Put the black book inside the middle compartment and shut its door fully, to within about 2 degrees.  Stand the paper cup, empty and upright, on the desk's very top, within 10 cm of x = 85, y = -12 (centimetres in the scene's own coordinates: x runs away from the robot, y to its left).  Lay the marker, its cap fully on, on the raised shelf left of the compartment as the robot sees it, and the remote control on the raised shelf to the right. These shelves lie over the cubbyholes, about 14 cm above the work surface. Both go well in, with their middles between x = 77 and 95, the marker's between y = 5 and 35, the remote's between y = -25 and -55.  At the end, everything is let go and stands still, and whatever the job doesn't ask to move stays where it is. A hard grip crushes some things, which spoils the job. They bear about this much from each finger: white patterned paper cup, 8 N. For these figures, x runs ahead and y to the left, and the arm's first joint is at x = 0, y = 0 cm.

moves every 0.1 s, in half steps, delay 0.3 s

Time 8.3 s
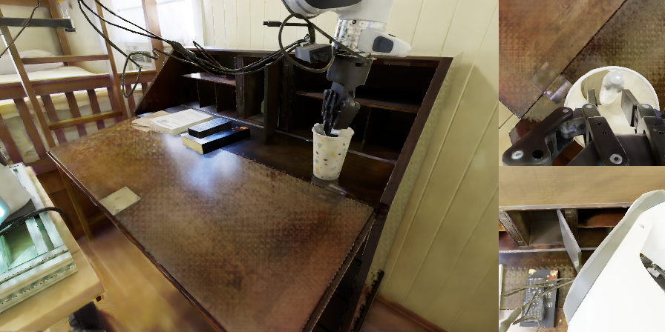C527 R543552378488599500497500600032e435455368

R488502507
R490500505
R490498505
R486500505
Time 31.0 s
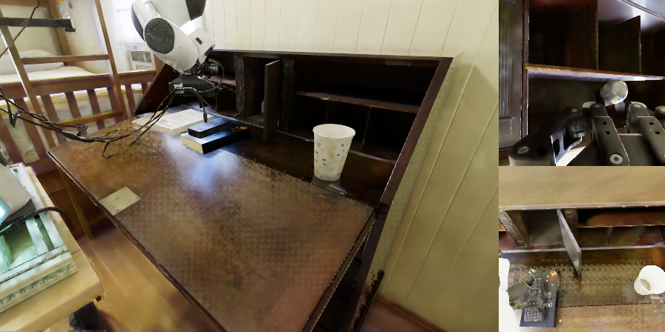C527 R460530485511536593401501512019e391420377

R496496498
R496496496
R496496496
R500498526
R505500556
R506502570
R513512589
R518524597494502502490
R522530594494502504490
R524532600494504504490
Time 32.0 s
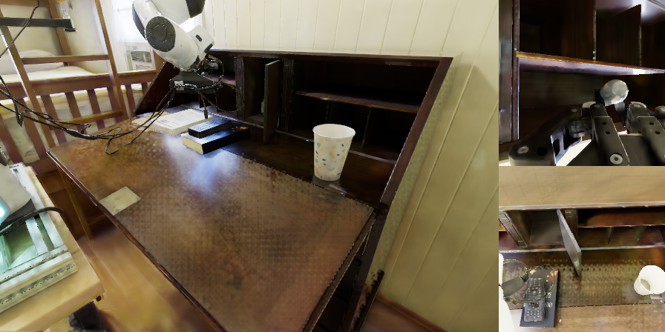C527 R459527490511533594401501511019e391421378

R528532602494504506490
R526530594494504506490
R526528598494504506490
R526528596496504506490
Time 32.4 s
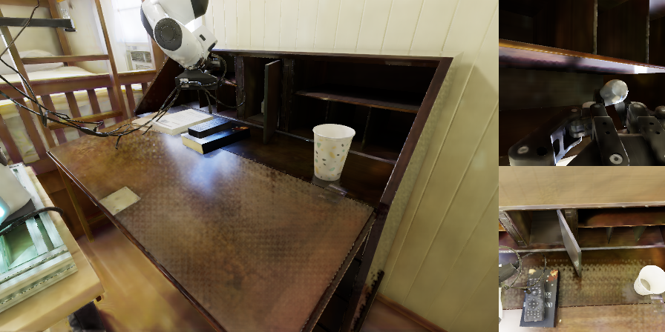C527 R460527502510533594401503510019e394424384

R526528592496506506490
R524528570496506506490
R522530559496506506490
R523530551496506506490
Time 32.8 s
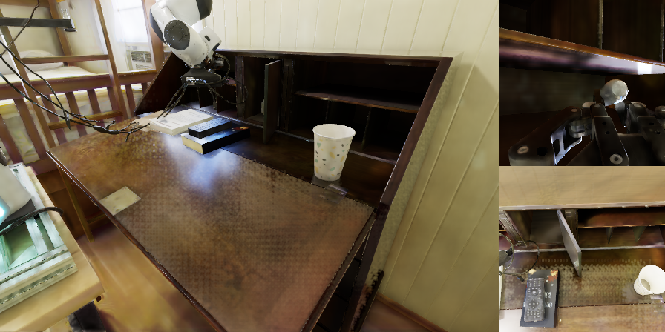C527 R461528514510534594400503509019e396429391

R521528547496506506490
R519528543496506508490
R516528539496506508490
R516528535496506508490
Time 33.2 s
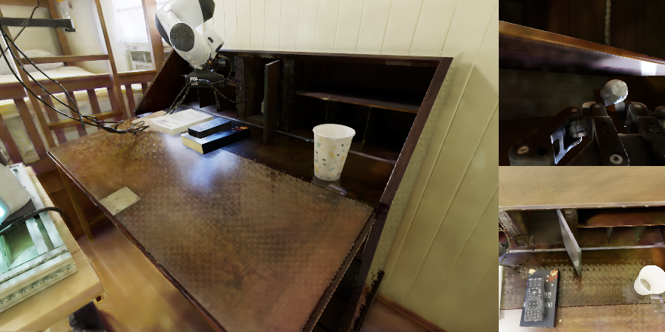C527 R463529522510534594401504510019e398434396

R514528533496504506490
R514528531496504506490
R514528527496504506490
R513526523496506506490
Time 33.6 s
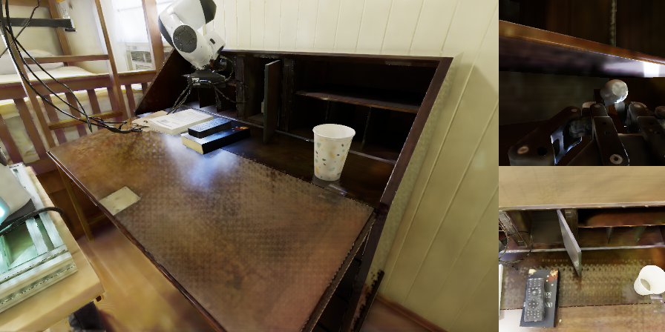C527 R463530526510534594401503510019e399436399

R513524519496506506490
R511522515496506506490
R511520513496504506490
R511518511496504506522
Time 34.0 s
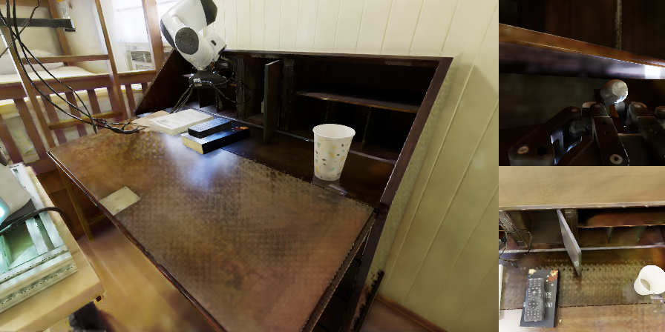C527 R464532528510534594401503510019e399438401

R511518511496504506522
R507518510496504506522
R506514506496502504513
R504508504
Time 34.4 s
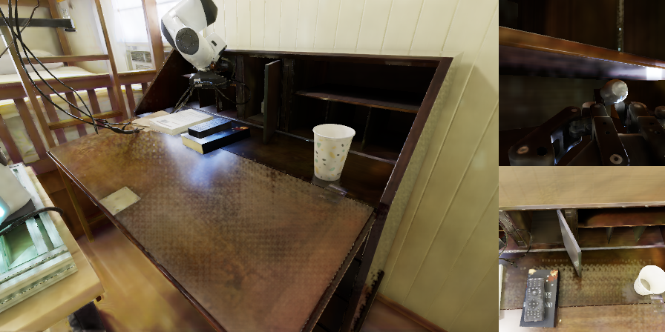C527 R464532529511534593401503511024e400439401

R502502500
hold
R500498496
R500498496
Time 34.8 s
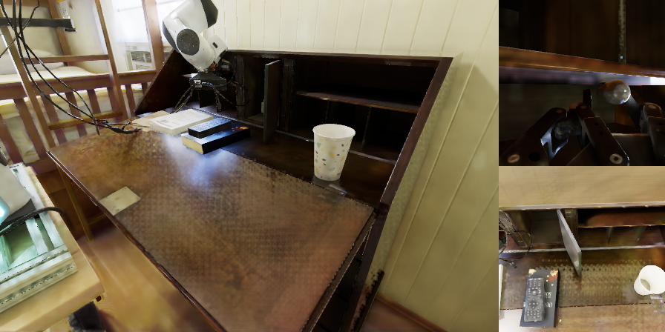C527 R465534531512536593401501512041e400441403

R498498496
R496498498
R496498498
R496498498
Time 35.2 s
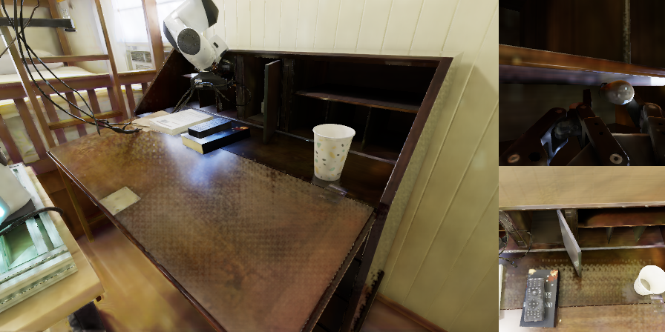C527 R466534531512536592401501512041e401441403

R498498498
R498498498
R498498498
R498498496
R498498496
R498498498
R498498498
R498498498
R498498498
R498498498
R498498496
R498500496
R498500496
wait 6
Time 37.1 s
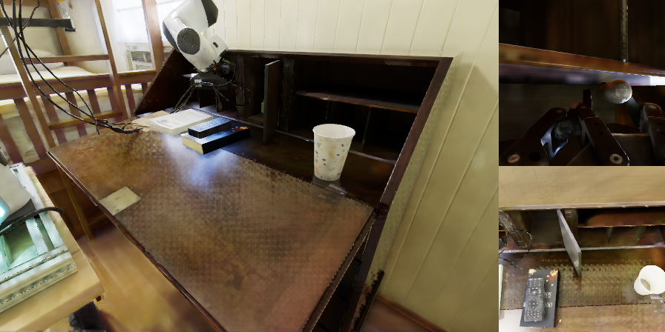C527 R465534530511536592401501512041e400440402

R498494472
R493488443
R494486442
R489478425
R485476417
R481476409
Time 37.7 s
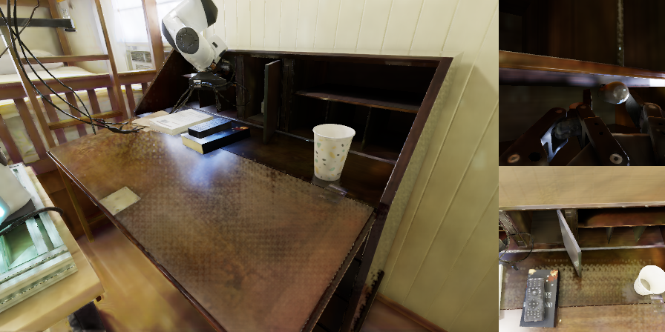C527 R465534527512537592401500513041e400438401

R484478403504498496540
R488480399504500496540
R490482397504500496540
R493486423504500496535
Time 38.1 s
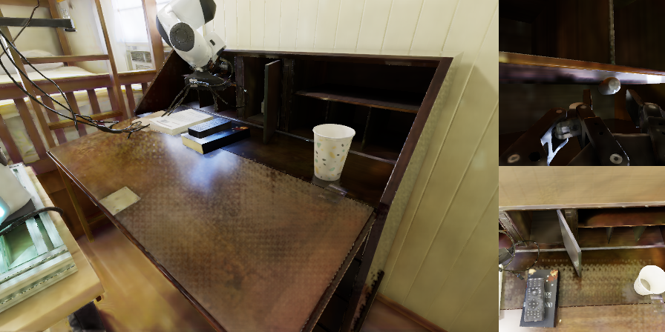C527 R465532515512538592401499513043e398432394

R500490426504500496527
R508496426502502496518
R517502417502504498509
R516500435
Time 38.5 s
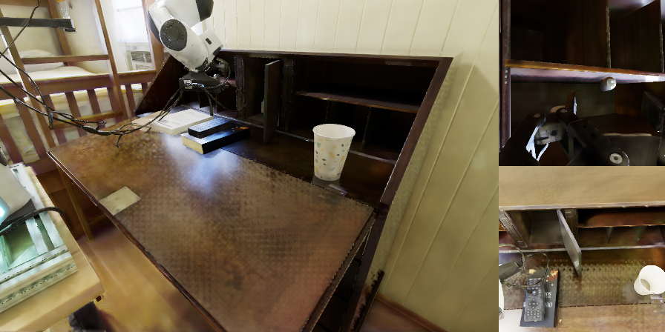C527 R465531501513538592401498515075e395426386

R518502433504504496500
R520502429502506496500
R525506421502506496500
R522500437502504496500
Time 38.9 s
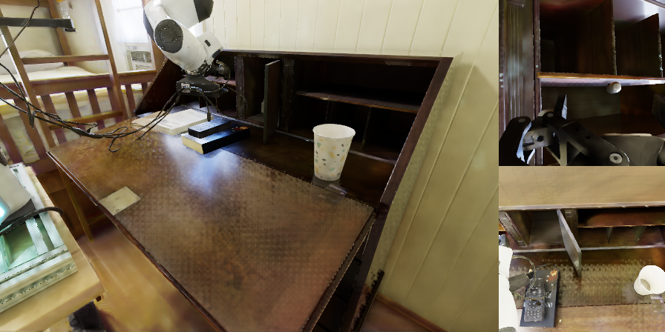C527 R467533490516538591402497518088e394423382

R524500435504504496500
R524500431504506496500
R529504422502506496500
R524502437502506496500
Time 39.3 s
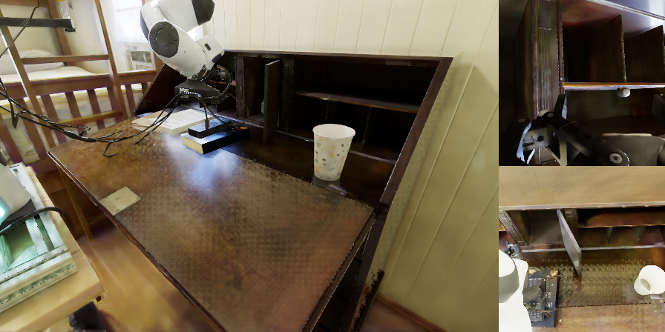C527 R470535478519539590403496522088e394422378

R526500435502506496500
R526500431502506496500
R531502424502506496500
R528500438502504496500
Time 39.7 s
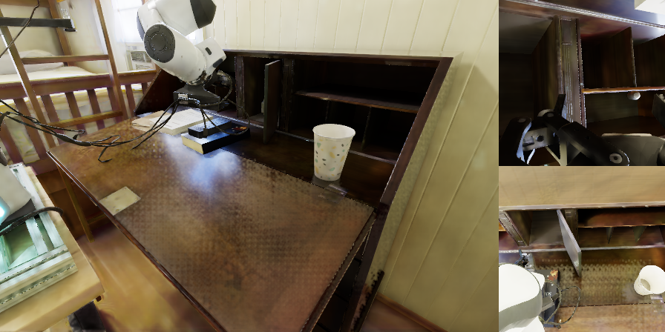C527 R474537467522540589404494527088e394421375

R530500436502506496500
R532502434502506496500
R537504426502508496500
R532500440502506494500
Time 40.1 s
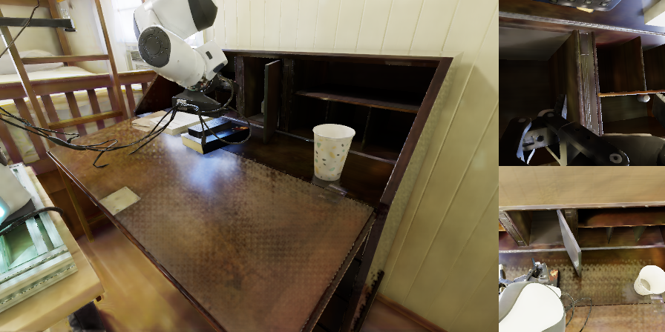C527 R478539456526540588405494531088e395420371

R536500438502506494500
R538500434502506494500
R543504426502508494500
R538502440502506494500
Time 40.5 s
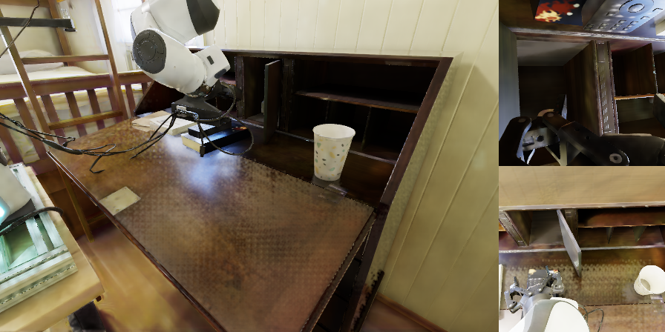C527 R482541445529541586407493535088e396420369

R540504438502508494500
R542508434500508494500
R549510427500508494500
R542510442500506494500
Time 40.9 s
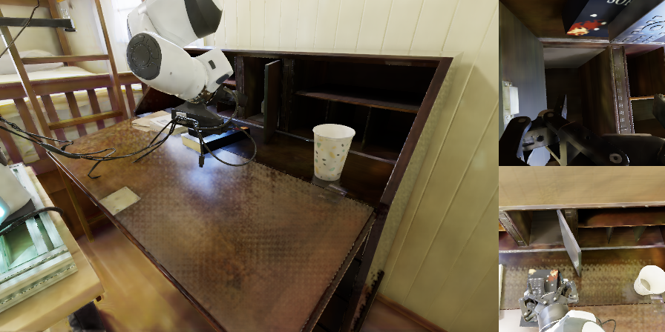C527 R486543434533541585408492539088e397420367

R548512439500506494500
R550518437498508494500
R557522427498508494500e535520510
R552518443498506494500e533518514
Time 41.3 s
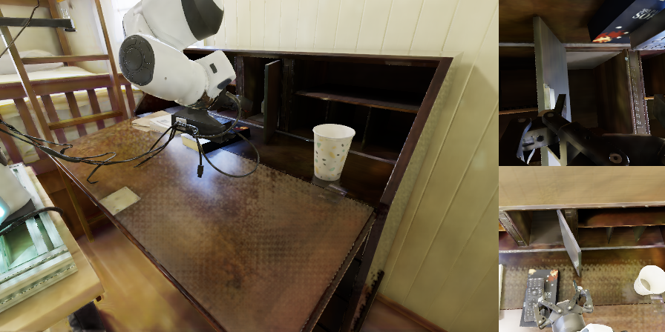C527 R491543424538541583411492544088e398420364

R556520441498506494500
R562522442496506494500
R568524434496508492500
R563520448496506492500
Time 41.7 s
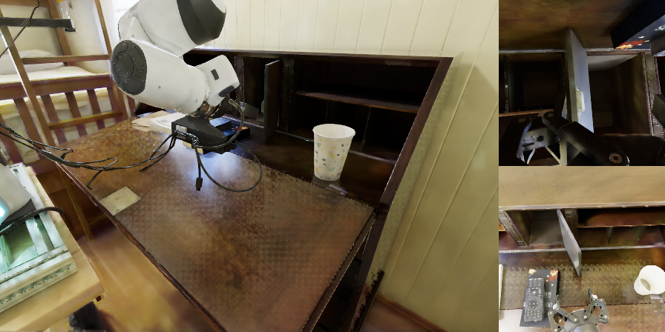C527 R495545413542541581413492549088e400421363

R568522442496506492500
R572522436494506492500
R579524427494508492500
R570520442494506492500
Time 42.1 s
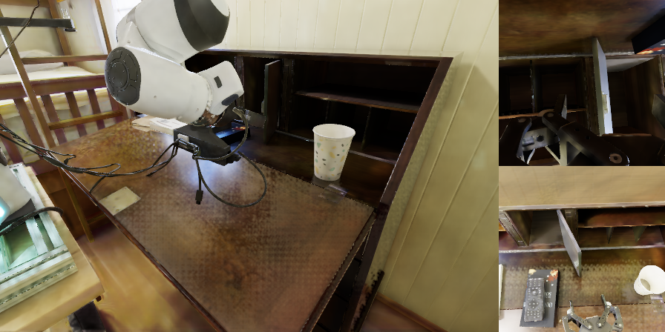C527 R500547404547541578416492554088e403422363

R570522438496506492500
R572524436496506492500
R579526427494508492500
R572524440494506494500
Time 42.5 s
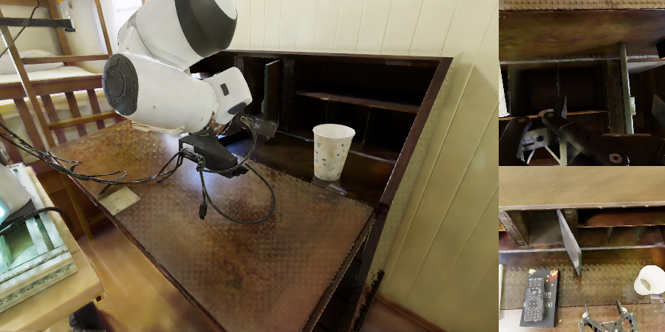C527 R507549394551541575419494558088e407424363

R574524438496508494500
R576524436496508494500
R578524429496510494500
R572522438498508494500
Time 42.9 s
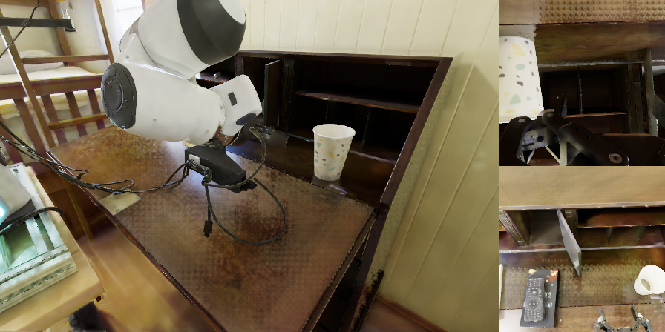C527 R513551384555541572422496562088e412427362

R570520444498508494500
R567518452498508496500
R563518458498508496500
R560516466500508496500
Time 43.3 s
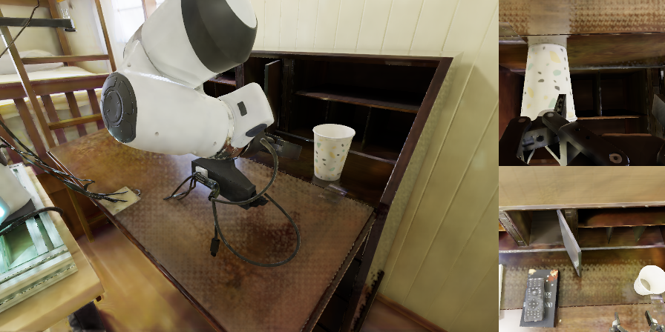C527 R519553374559542569425498566088e416430362

R554514469500506496500
R550512473500504496500
R547510477500504494500e533534516
R545510479500504494500e531532516
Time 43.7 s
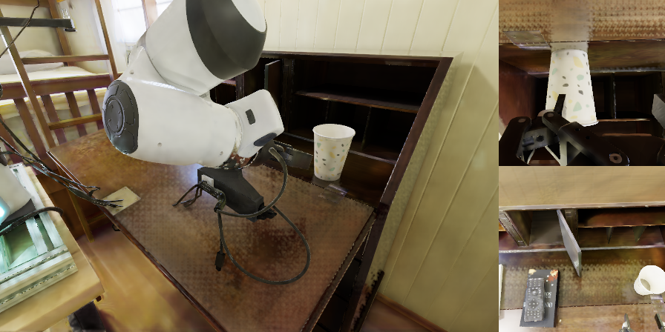C527 R523554369561542567427499568088e419432361

R545512479500504496500
R543512483
R541510488
R539508492
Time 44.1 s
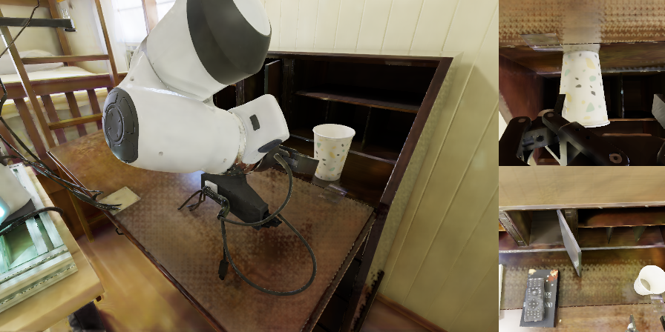C527 R525555365563541566428499570088e421434361

R534508496
R532506498
R532506498
R532506498
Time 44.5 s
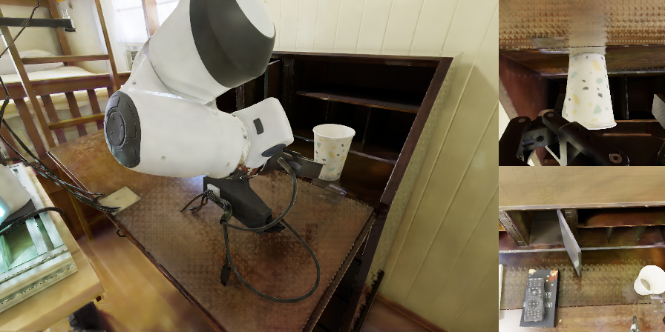C527 R526556363563542565429499570088e422435361

R528508498
R518508499
R510506501
hold
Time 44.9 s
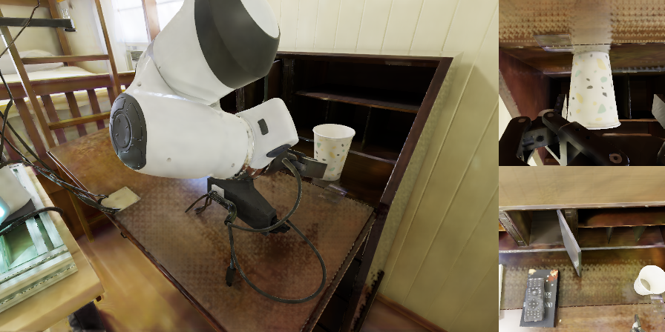C527 R529555363564541565429499570088e423436362

hold
R498494500
R496494500
R496494500
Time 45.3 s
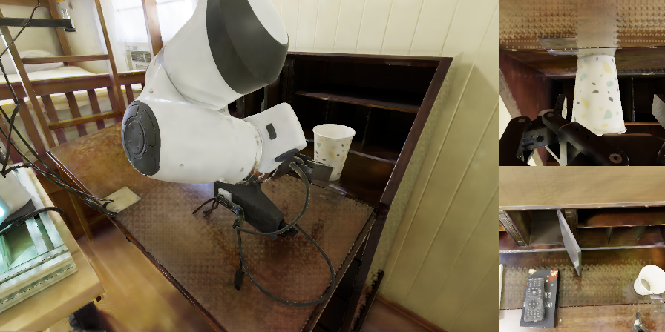C527 R531557363564541565429500570088e425438363

R496496500
R496496502
R496496502
R496496502
R496496502
R519502519
R542510537
R559514552
R569524554498502500500
R556532537
R550536531494502504500
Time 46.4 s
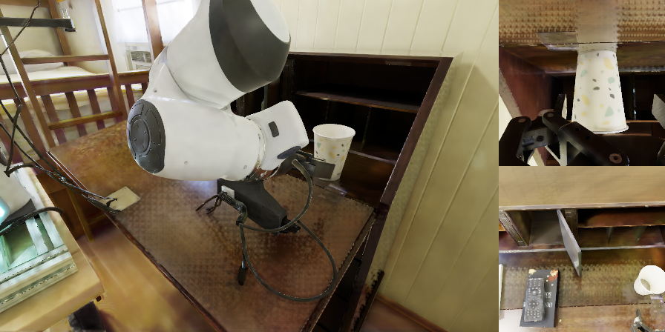C527 R533556366565539565429500570088e425439364

R547534525494502504500
R541528517494502504500
R539526518494502504500
R537526516
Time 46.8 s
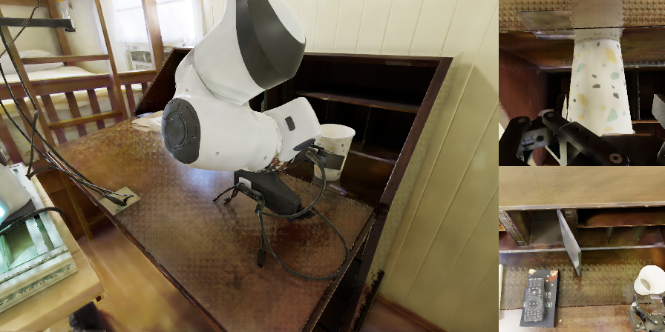C527 R539556373565538566429500570088e427441367

R535524516
R531526514
R525526510
R524524507
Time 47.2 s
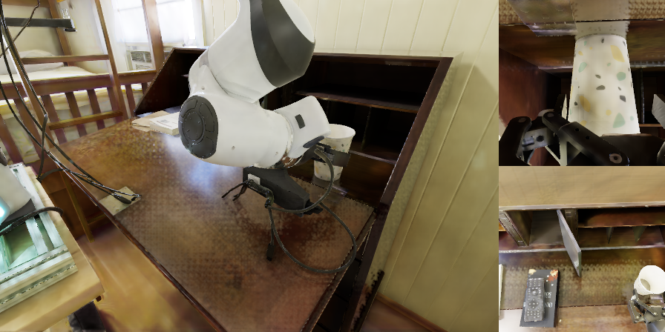C527 R543556376565539566429500570088e428443368

R523522509
R523520511
R521520511
R520522507
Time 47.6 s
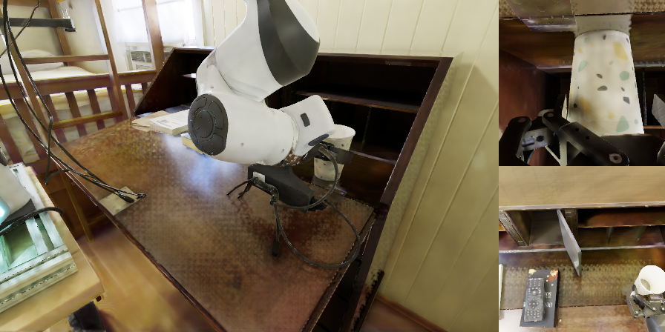C527 R545557378565539566429500570088e428444369

R516524501
R514524499
R514524497
R514522497
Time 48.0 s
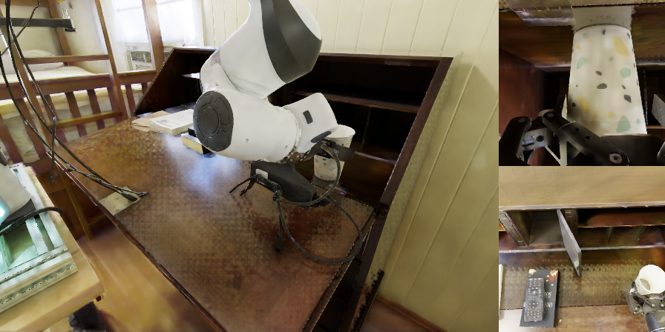C527 R546556380565539566429500570088e428445370

R512520499
R508514498
R506508498
R502502496
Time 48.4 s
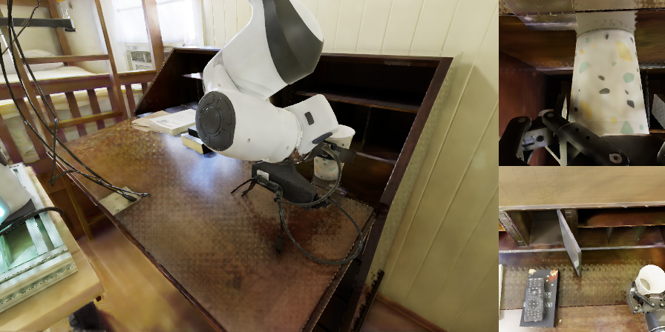C527 R547558380565540565429500571088e429446370

R500496496
R500494496
R498494498
R498496502
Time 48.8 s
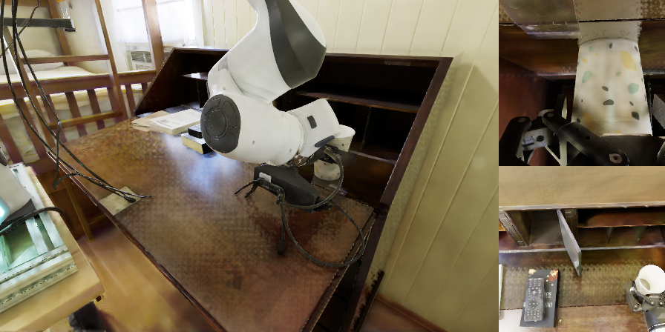C527 R548560380565542564429500571088e430447371

R496496504
R496496504
R496496502
R496496500
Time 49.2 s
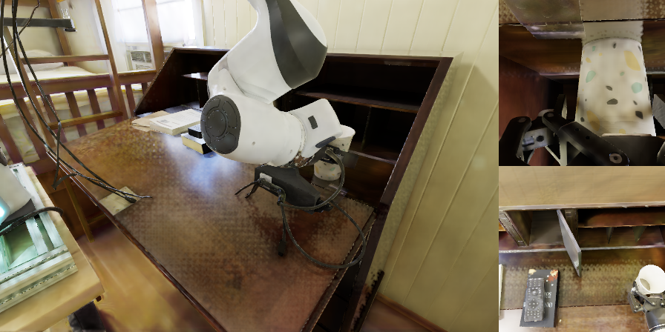C527 R549560379565541564430500571088e430447370

R496496500
R496496500502498498494
R496496500502498498494
R496496500
R496496502
R496496504
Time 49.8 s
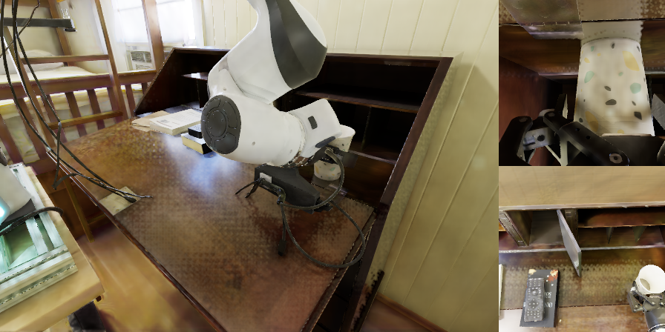C527 R549560380565541564430500571085e430447370

R496496504
R496498502
R496500500
R496500500
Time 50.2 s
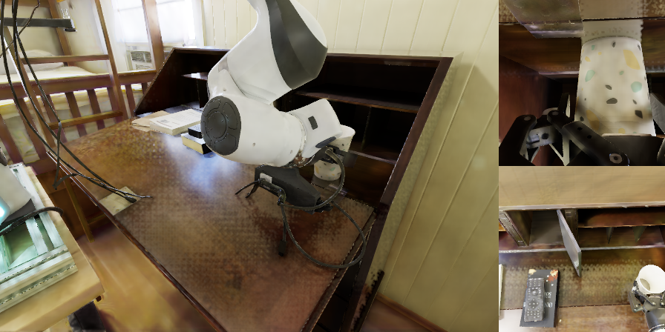C527 R549559380565541564430500571082e430447370

R496500500
R498486502
R500470504
R502452506
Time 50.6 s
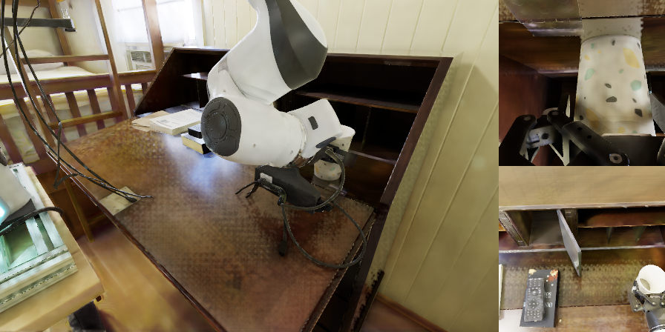C527 R549559380565540565429500571082e430447370

R500442506
R498424504
R496412500498504506500
R496400496496504508500
R494390496496504508500
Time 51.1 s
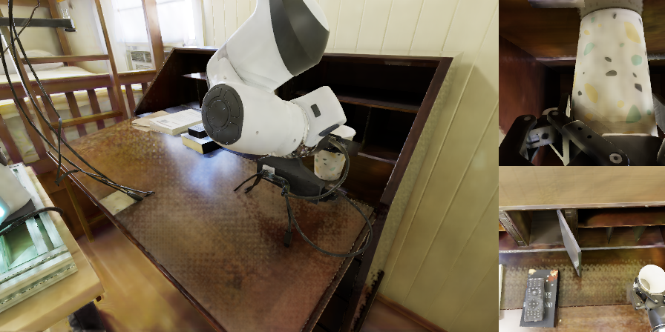C527 R549552381565538566428501570082e428444369

R494422498498504506500
R492456498498506506500
R492492498498506508500
R494512496497504510500
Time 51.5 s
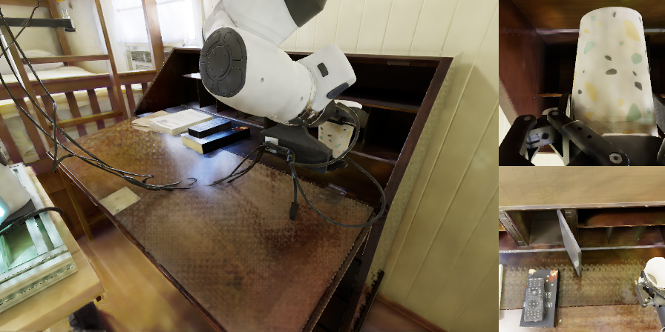C527 R550537381564538566428502569082e422437367

R498516496498504508500
R502512496498504508500
R504510496498504506500
R504506498
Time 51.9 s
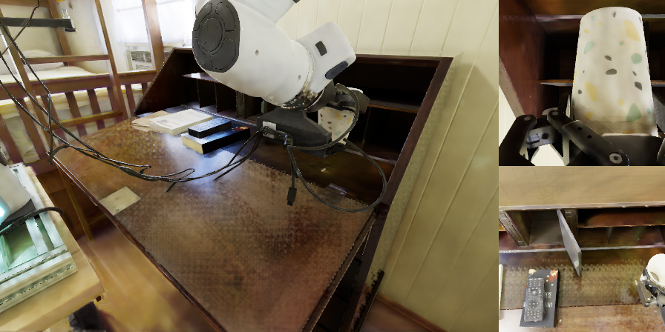C527 R549533381565538566428502570082e419433366

R504506500
R504504498
R504504498
R504504498
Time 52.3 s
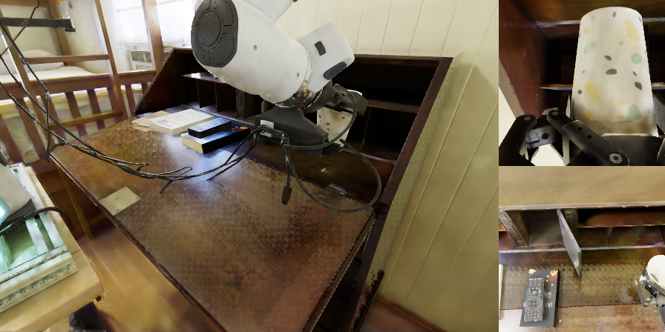C527 R548534381565540565429500571082e418433367

R506502498
R506500500
R506500500
R506498500
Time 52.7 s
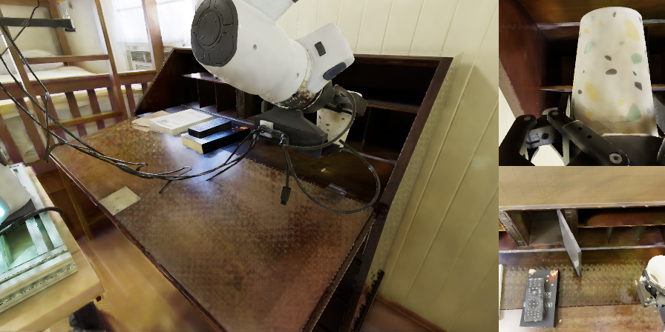C527 R548534381565541564430500571082e418433367

R506498500
R504498500
hold
hold
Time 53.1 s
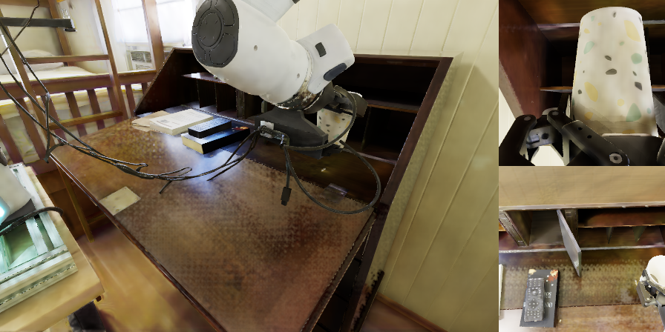C527 R548534381565541564430500571082e419434368

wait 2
R488464531500496502500
R476430565498490504500
R464396594498488506500
R455372609496488506500
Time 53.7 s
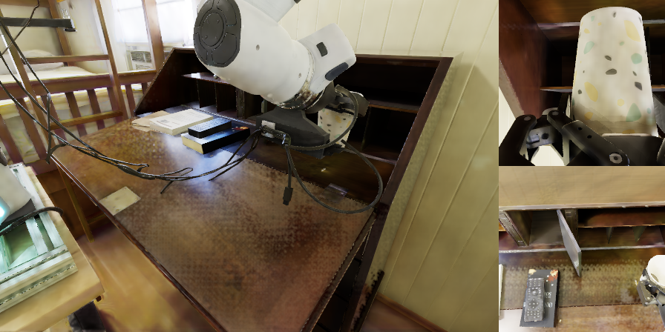C527 R549534381565541564429500571082e419434368

R449362613496488506500
R443364611498488506500
R440370605498488508500
R438378602498488508500
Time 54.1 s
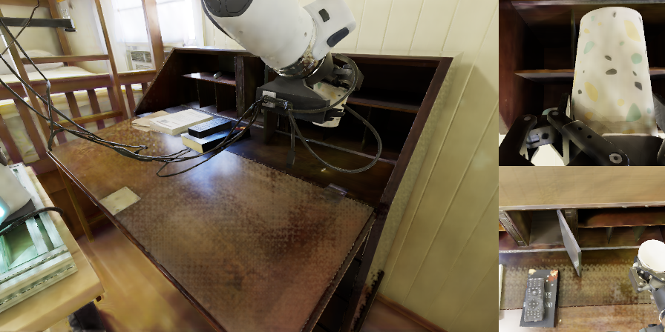C527 R547522394559544568425499566082e412429368

R440384605498486508500
R443388609498486506500
R451400615500486504500
R459412620500486502500
